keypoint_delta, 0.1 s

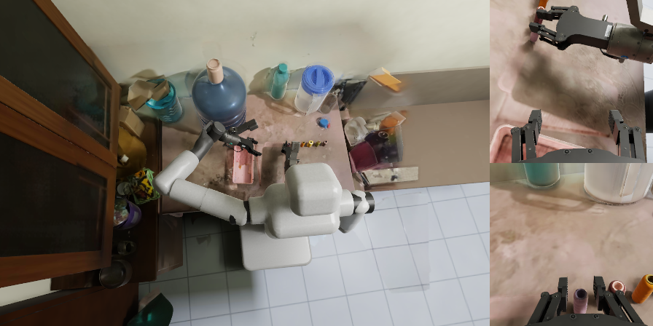R 254 1343 523, 10 40 91, 99 -1 -10, 28. L 69 1231 451, 76 65 -6, 21 -33 -92, 71. Camera 1419, 0 96 29, 100 0 0

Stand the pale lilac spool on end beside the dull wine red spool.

R499466496496499501505500500 L500500500501499496499502504
